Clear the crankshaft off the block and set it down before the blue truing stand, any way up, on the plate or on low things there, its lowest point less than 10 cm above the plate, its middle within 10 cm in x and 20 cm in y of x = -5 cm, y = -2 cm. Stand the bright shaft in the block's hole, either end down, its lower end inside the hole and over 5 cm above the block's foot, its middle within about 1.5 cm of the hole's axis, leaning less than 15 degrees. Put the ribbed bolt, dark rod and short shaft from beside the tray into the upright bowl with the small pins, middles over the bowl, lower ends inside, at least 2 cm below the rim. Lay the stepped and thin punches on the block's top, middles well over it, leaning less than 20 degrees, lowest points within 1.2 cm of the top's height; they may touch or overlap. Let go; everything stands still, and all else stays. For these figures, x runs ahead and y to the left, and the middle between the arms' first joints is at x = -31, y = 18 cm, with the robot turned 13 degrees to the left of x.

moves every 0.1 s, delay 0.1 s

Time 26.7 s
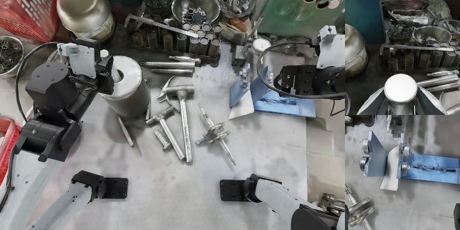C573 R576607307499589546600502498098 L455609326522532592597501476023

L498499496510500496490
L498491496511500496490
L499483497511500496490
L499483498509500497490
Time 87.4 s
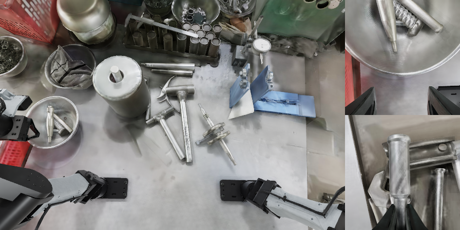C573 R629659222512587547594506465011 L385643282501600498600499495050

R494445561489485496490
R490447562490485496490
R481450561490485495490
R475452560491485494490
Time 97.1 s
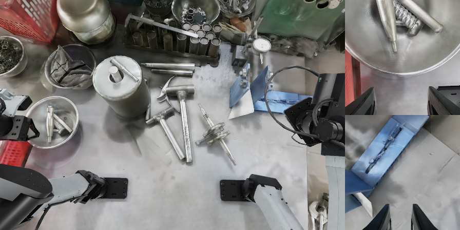C573 R593628285540587530538514409021 L385643282501600498600499495050

R560516454499549500500
R562517454499548500500
R564518453499548501500
R563521448499547501500
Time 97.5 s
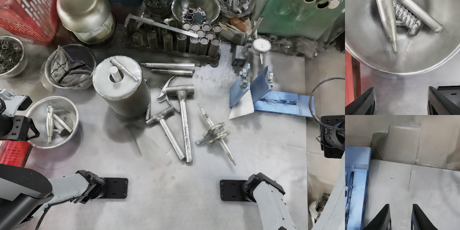C573 R615633271549587505483515403021 L385643282501600498600499495050

R561523445498546501500
R554523444498542500500
R549523444499539499500
R544520445499535498500
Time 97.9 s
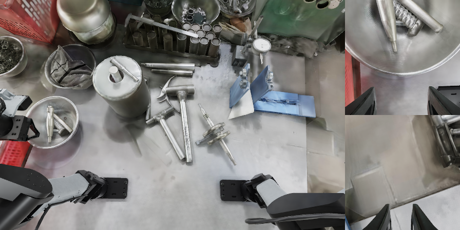C573 R636642253542589481438513422021 L385643282501600498600499495050

R540520444499533498500
R536520444498531497500
R534520444498530496500
R533519442497529496500
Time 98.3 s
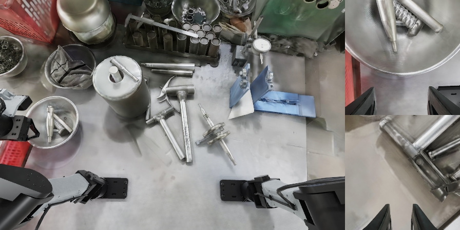C573 R648653235533589467415513449021 L385643282501600498600499495050

R534518441497528496500
R534515442496526495500
R534513444495524494500
R528512454495519495500
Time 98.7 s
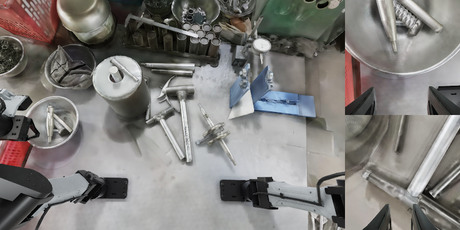C573 R660661216524587458404515476021 L385643282501600498600499495050

R522513462495516495500
R514510475495511497500
R509508482496508498500
R500508491498504500500
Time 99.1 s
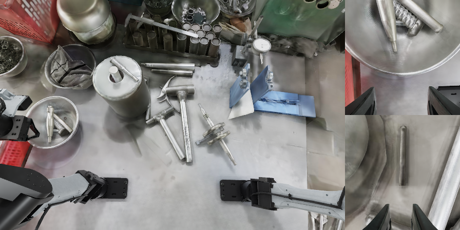C573 R665668208520586453402516488021 L385643282501600498600499495050

R493510497500502502500
R492507499
R491507499500501503500
R492506499
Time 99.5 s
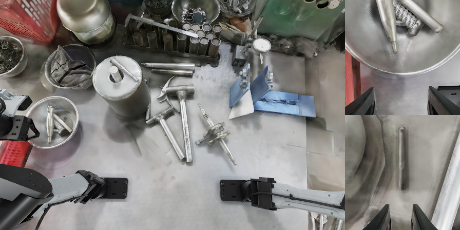C573 R665669207520586452402517489021 L385643282501600498600499495050

R492506499
R492506499
R492506499
R494504499
R497502499
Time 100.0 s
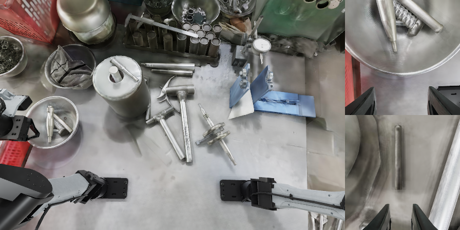C573 R664670207518586453402515490021 L385643282501600498600499495050

R498501500
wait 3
R501508495
R504516490500499500500
R505521488501499499500
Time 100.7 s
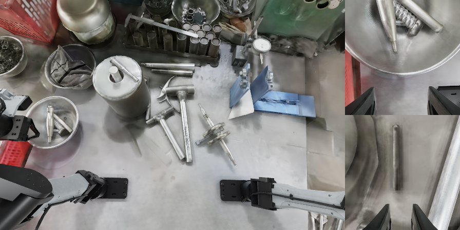C573 R664672206519586452402517491021 L385643282501600498600499495050

R504521489
R505518492501497500500
R507517493501497499500
R506517493501497499500
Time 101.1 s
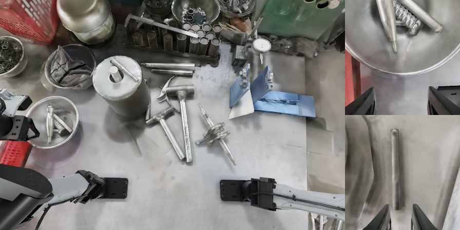C573 R666679201520586452402519493021 L385643282501600498600499495050

R505517493501497500500
R504514494500497500500
R505512495500497499500
R504507498
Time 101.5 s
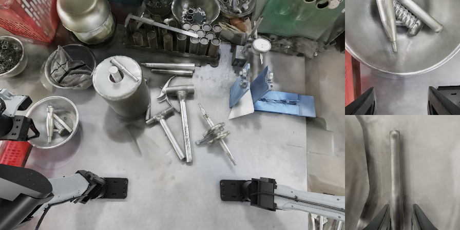C573 R667683199522585452403521493021 L385643282501600498600499495050

R502504500
R501501501
R502501501
R502501501
R502501501
R502501501
R502501501
R502501501
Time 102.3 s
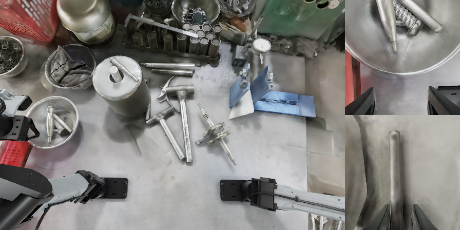C573 R668684198522585452403521492021 L385643282501600498600499495050

R501501501
hold
hold
hold
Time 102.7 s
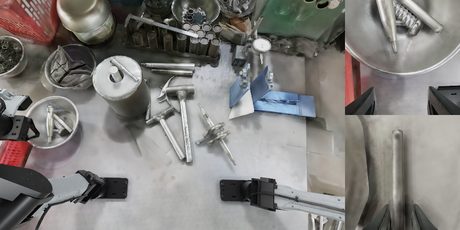C573 R668684198523585453403521491021 L385643282501600498600499495050

R500502501
R499503501501500501500
R499504501501500501479
R499503501501500501479
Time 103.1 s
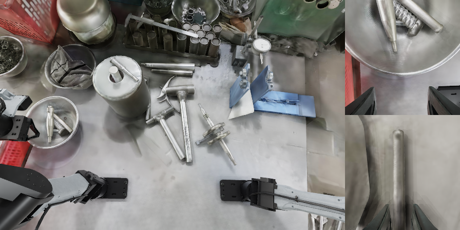C573 R668684198523585453403521490010 L385643282501600498600499495050

R499502501500500501492
R499502501500500501492
R499502501500500501492
R499484500
R499466500500500499492
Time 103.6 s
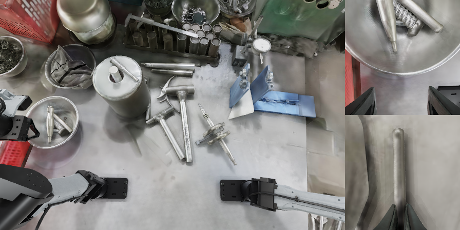C573 R668684199522585453403520490010 L385643282501600498600499495050

R497448503
R501432507499500494492
R497423521498493490492
R490424535498486489492
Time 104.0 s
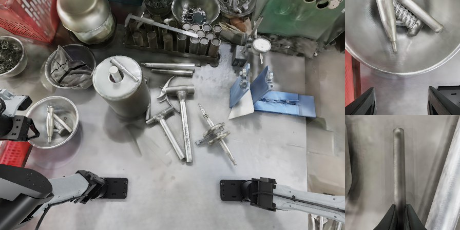C573 R661674200517588455401513490010 L385643282501600498600499495050

R475434552498479492492
R463447562499474497492
R458454565499471498492
R458455565499470497492
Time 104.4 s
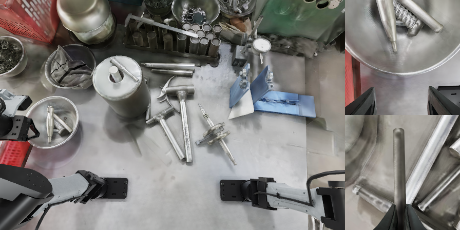C573 R649657219530587460407516466010 L385643282501600498600499495050

R457455564499468497492
R455457563499466497492
R452461561499463497492
R449464560500460496492
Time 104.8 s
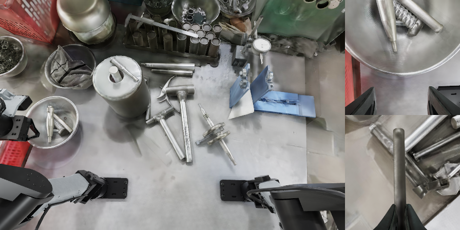C573 R633644240542587474427515434010 L385643282501600498600499495050

R447468558500457496492
R445470556500455497492
R445475552500454497492
R447475549501454496492
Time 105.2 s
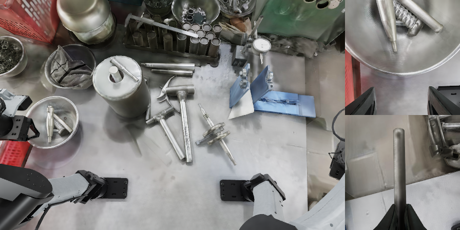C573 R614637259549587496469513406010 L385643282501600498600499495050

R449474546503454495492
R449473544503454496492
R449472542504454496492
R449472541505454496492
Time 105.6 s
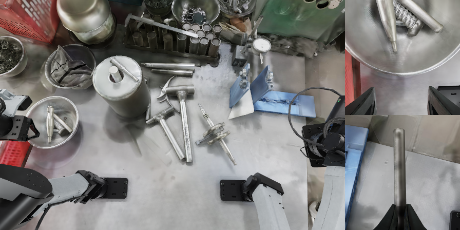C573 R596633275545587521522512403010 L385643282501600498600499495050

R446473539505453497492
R444473538505453497492
R439473538505452497492
R435472538505451498492
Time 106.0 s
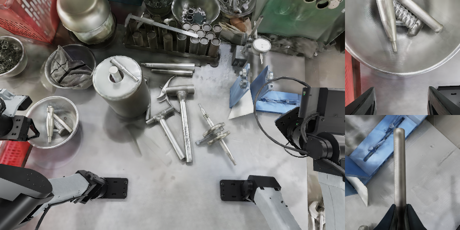C573 R578628287530586542568512428010 L385643282501600498600499495050

R429473536505451498492
R424471533506451498492
R418471528506451498492
R415469524507452499492
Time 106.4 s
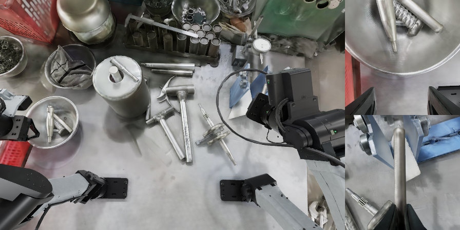C573 R554625300506586551595510472010 L385643282501600498600499495050

R413469519508454500492
R411469514507456500492
R410469509507459500492
R409468506508460501492
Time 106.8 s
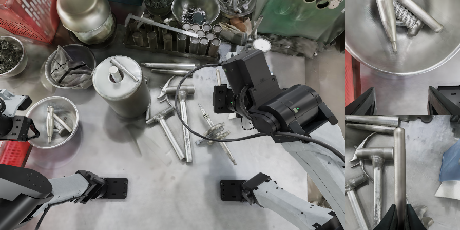C573 R525620307484585551598508519010 L385643282501600498600499495050

R410468504508463502492
R410468503509465503492
R410467502509467503492
R410468501508469503492
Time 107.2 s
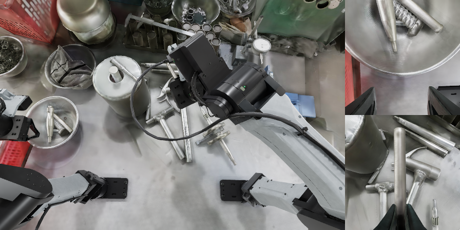C573 R493614311465582545582504557009 L385643282501600498600499495050

R416469500508472503492
R422473498508475504492
R434482497507478503492
R444490497506480503492
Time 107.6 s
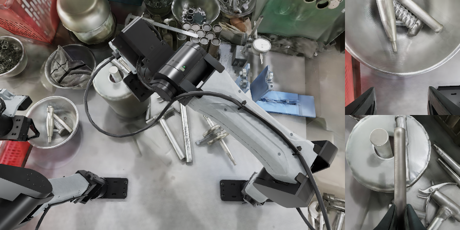C573 R470612313456580540568501573010 L385643282501600498600499495050

R457502497502486500492
R465509497499491497492
R472515496498494496492
R475518496499496497492
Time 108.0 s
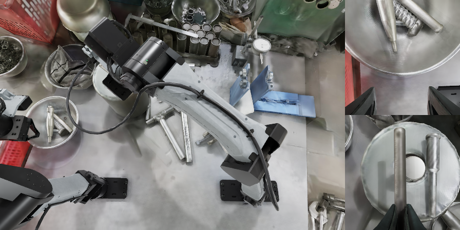C573 R459620315457584533560499580010 L385643282501600498600499495050

R481518496499497497492
R483515497500497497492
R486506497
R489500497501498501492
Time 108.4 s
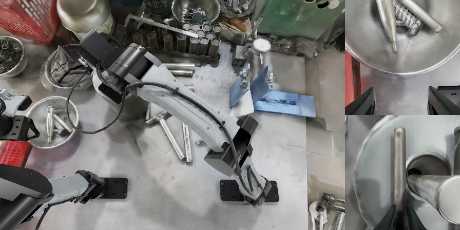C573 R455630315462588529559498581010 L385643282501600498600499495050

R493496498500499502492
R495496500499499503492
R495496499
R495496498
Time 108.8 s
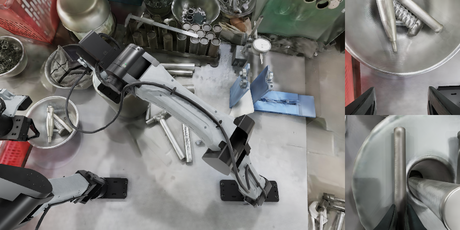C573 R455630316462588529558499581010 L385643282501600498600499495050

R495496497
R495496497
R495496497
R495496497
R495496497
R495496497
R495496497
R495496498
R496496498
R497495499
R498496499
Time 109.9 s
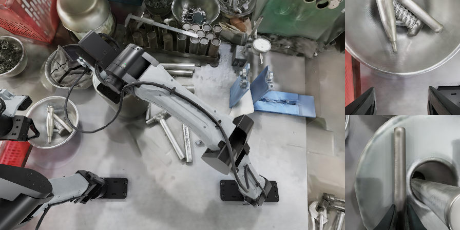C573 R454630315461588528558500582010 L385643282501600498600499495050

R498496499
R499495498
R499495499
R499495499
R499495499
R499495498
R499495499
R500495499
R500495499
R500496498
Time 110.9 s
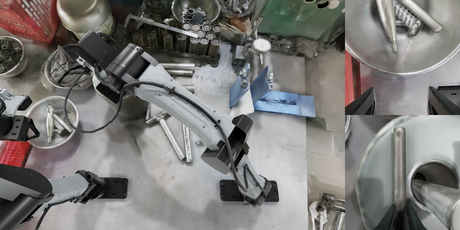C573 R454630316460587528558500582010 L385643282501600498600499495050

R500496498
R500496498
R500496498500500500514
R500496498500500500506
R500495499
R499494499
R499494499
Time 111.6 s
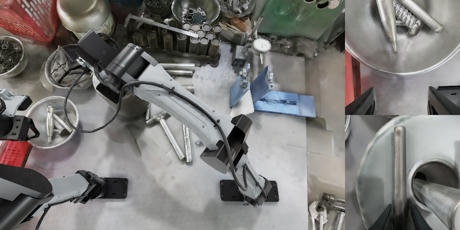C573 R454631315461588527558500582016 L385643282501600498600499495050

R500494499
R500494499
R500494499
R500495499
R503479497503500504505
R506464494505500507505
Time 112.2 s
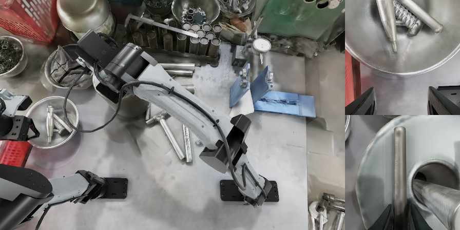C573 R454630315461588527558500582017 L385643282501600498600499495050

R513446491508500510500
R521430487510501513500
R533429484510502514520
R543440484509503512520
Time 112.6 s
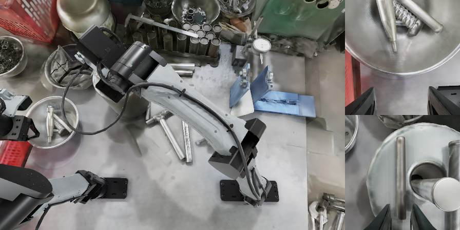C573 R458615312451580534558500582035 L385643282501600498600499495050

R547462485507504509525
R546478489505505506516
R537488491503504504513
R528490493503504503506
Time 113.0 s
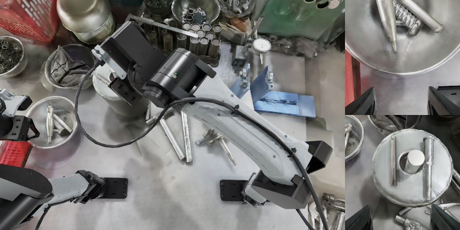C573 R469610309448576539560500580057 L385643282501600498600499495050

R518489496502503503500
R512489497502502502500
R509489499502502502500
R509489498502502502500
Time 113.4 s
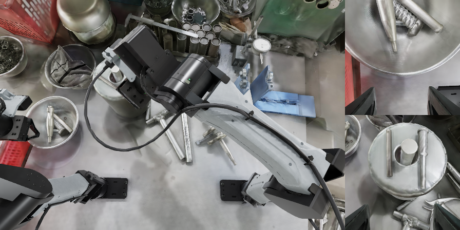C573 R472610309447575540561500579060 L385643282501600498600499495050

R509489498502502502500
R509489498502502502500
R509489498502502502500
R509489498502502502500
R508489499502502502500
R505493500
R502498501
